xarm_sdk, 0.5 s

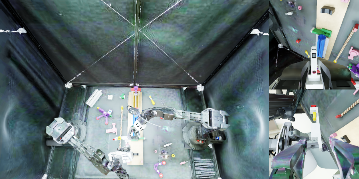R -34 18 280, -43 63 -65, 50 -43 -75, 42. L -111 38 221, 50 -42 -75, -1 87 -50, 12. Camera -208 17 1216, 45 -1 -89, 2 -100 2
right.set_servo_cartesian([-34.3, 18.0, 279.5, -130.9, -7.3, 41.0])
right.set_gripper_position(586)
left.set_servo_cartesian([-110.7, 38.2, 221.2, -146.6, 25.6, -163.2])
left.set_gripper_position(167)

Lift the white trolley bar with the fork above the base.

right.set_servo_cartesian([-36.5, 20.5, 277.8, -130.9, -7.4, 41.1])
right.set_gripper_position(592)
left.set_servo_cartesian([-111.6, 35.9, 222.2, -146.1, 25.8, -163.1])
left.set_gripper_position(0)
